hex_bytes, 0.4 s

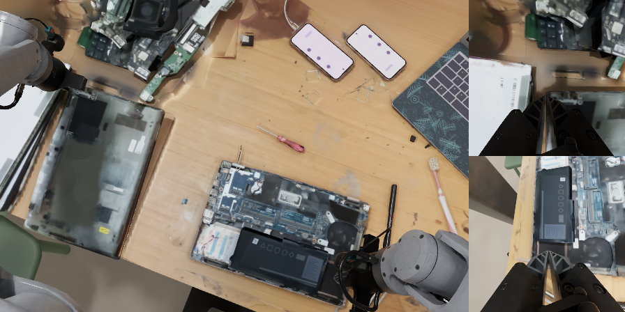R 198 935 -4, -37 93 -6, 29 18 94, 0. L -354 938 386, 4 99 14, 96 0 -28, 2. Camera 997, 0 97 25, 100 0 0

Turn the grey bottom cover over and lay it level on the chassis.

800800800800800800FFF81D7FD72A8018AE811FFF
